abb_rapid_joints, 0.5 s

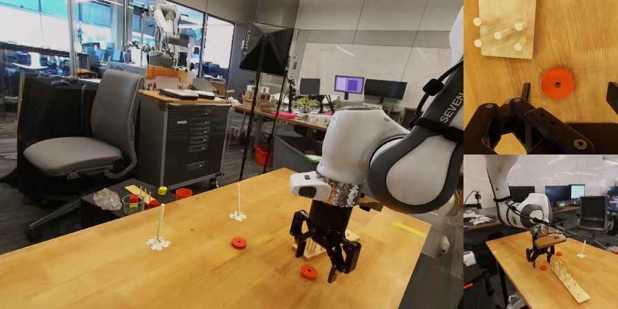R joints 4 26 6 -140 -10 166 -65, 467 94 26, 0 0 -100, -99 13 0, 80. Camera 291 578 401, 66 -69 -30, -68 -72 13
MoveAbsJ [4.0,25.6,5.6,-139.7,-10.1,165.6,-64.6], vmax, fine, tool0;
g_MoveTo 80.4;

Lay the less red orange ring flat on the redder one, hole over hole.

MoveAbsJ [4.1,28.3,5.1,-137.3,-10.8,165.8,-65.3], vmax, fine, tool0;
g_MoveTo 79.9;
